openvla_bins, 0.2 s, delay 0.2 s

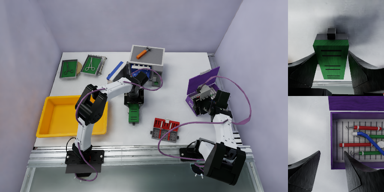R 310 55 973, -30 -27 91, 90 -39 18, 50. L -59 57 1033, -1 35 94, 100 0 1, 63. Camera 956, 1 -49 -87

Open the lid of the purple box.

128 128 128 128 128 128 155 128 128 128 128 128 128 69
